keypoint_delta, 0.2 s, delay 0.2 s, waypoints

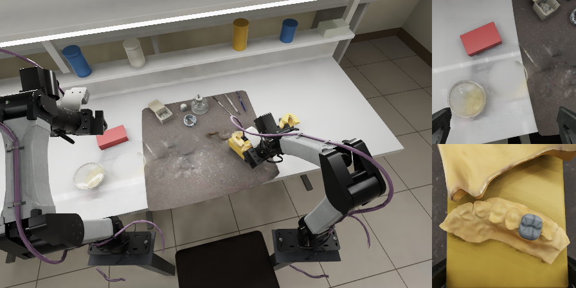R 134 807 460, -24 92 30, 80 2 60, 70. L -386 556 419, -1 88 47, 100 0 3, 90. Camera 861, -2 84 54, 100 2 0

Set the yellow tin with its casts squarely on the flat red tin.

R374493503557488588508486500
